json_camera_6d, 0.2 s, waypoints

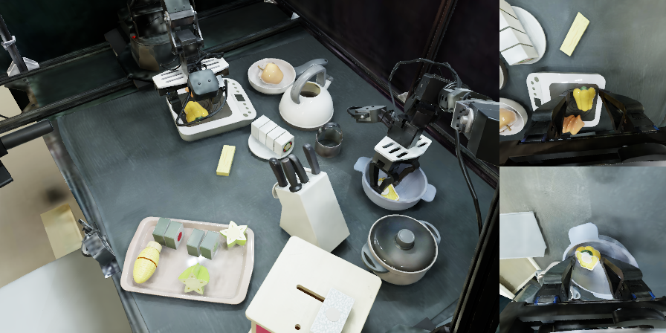R 260 46 868, -26 77 58, 72 -25 65, 47. L -113 -118 966, 7 74 67, -90 33 -28, 58. Camera 723, 0 -64 -77
{"right": {"position": [0.260, 0.046, 0.868], "rotation": [-0.648, -0.583, 0.491, 0.718, -0.250, 0.650], "gripper": 0.047}, "left": {"position": [-0.113, -0.118, 0.966], "rotation": [0.434, 0.581, -0.689, -0.899, 0.334, -0.284], "gripper": 0.058}}

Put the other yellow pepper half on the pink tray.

{"right": {"position": [0.266, 0.007, 0.831], "rotation": [-0.646, -0.591, 0.483, 0.720, -0.261, 0.643], "gripper": 0.022}, "left": {"position": [-0.115, -0.144, 0.932], "rotation": [0.426, 0.570, -0.702, -0.902, 0.329, -0.279], "gripper": 0.059}}
